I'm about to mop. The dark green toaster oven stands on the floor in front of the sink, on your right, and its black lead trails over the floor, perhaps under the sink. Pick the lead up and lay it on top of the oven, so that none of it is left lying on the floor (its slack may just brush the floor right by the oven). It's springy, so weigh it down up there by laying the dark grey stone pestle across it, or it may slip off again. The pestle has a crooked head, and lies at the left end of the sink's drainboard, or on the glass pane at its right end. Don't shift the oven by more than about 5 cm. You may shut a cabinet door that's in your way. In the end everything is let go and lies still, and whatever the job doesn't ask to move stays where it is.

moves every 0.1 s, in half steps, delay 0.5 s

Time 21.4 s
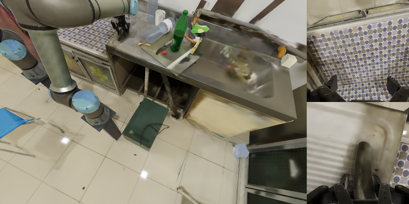C563 R454655474500600501402500520050 L338597492525589538417500556088

hold
hold
hold
hold
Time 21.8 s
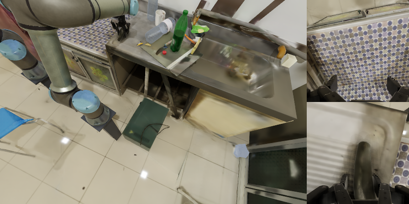C563 R454655474500600501402500520050 L338597492525589538417500556088

hold
R499492498
R499484498
R500462494
R501442491502498499490
R502426462504494498490
R504422440504492498490
R509432399506488498490
R512448376508488499490
R518470352510486498490
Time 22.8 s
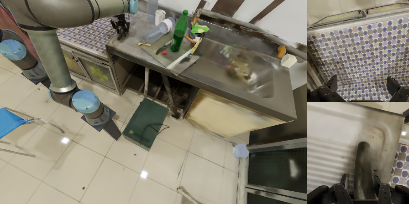C563 R453652473499600500402500520050 L338597492525589538417500556088

R521482351510486498490
R527500349508486499490
R529506348508486499490
R533518348506486500490
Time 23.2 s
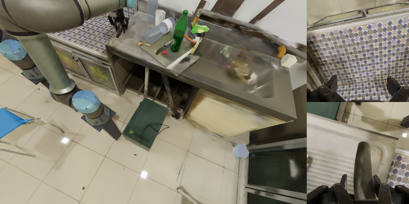C563 R454640460500600502401500514050 L338597492525589538417500556088

R535526352506486500490
R540544359505486502490
R541556367505486502490
R548578379503486501490
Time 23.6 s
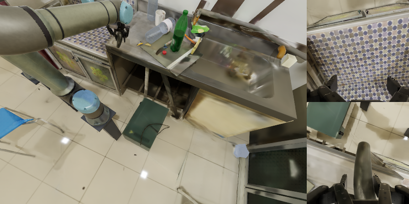C563 R458638432500600507400500505050 L338597492525589538417500556088

R552590388501486502490
R557604401499486503490
R558608409499488503490
R560618419496488502490
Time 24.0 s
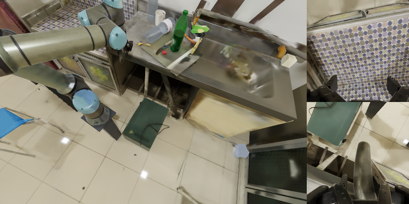C563 R465644405499599510400499496050 L338597492525589538417500556088

R561620421496488502490
R562624423495486504490
R562624423497488503490
R560626424495488504490
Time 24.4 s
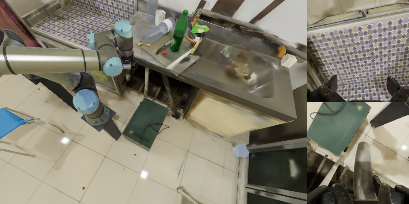C563 R474661385496599510401498488050 L338597492525589538417500556088

R558626425496488502490
R558626425496488502490
R556628425496488500490
R552630425496488500490
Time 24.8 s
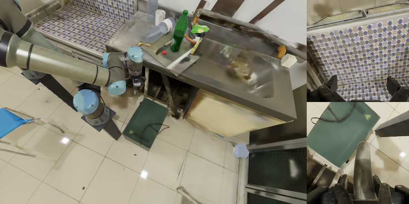C563 R485684371494600507402496480050 L338597492525589538417500556088

R547630425497488499490
R545632424498488496490
R545632424498488494490
R540636428497488493490
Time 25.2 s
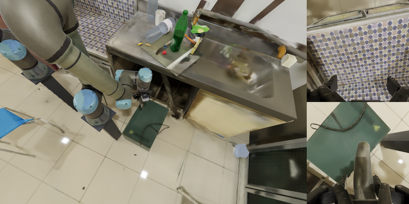C563 R496707357492600504404494473050 L338597492525589538417500556088

R536638429499488492490
R529638443500488494490
R524636452500488494490
R517624472500492496490
